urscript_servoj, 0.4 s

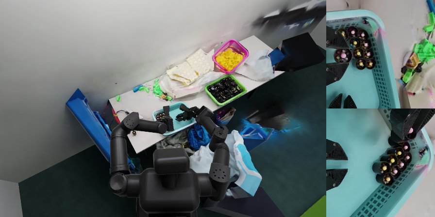R joints -64 -23 80 -39 -32 8 52, 607 -95 41, 15 60 -79, 97 -24 0, 17. L joints 87 170 54 -90 146 -20 59, 565 12 110, 60 10 -79, 16 -99 0, 26. Camera -103 25 1388, 51 0 -86, 1 -100 0
servoj([-1.1145, -0.3953, 1.3953, -0.6868, -0.5578, 0.1404, 0.9125]) # right
rq_move(216) # right
servoj([1.5211, 2.9620, 0.9420, -1.5680, 2.5456, -0.3472, 1.0362]) # left
rq_move(193) # left

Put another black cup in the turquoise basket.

servoj([1.6061, 2.9802, 0.9931, -1.4710, 2.4763, -0.2939, 1.0410]) # left
rq_move(209) # left
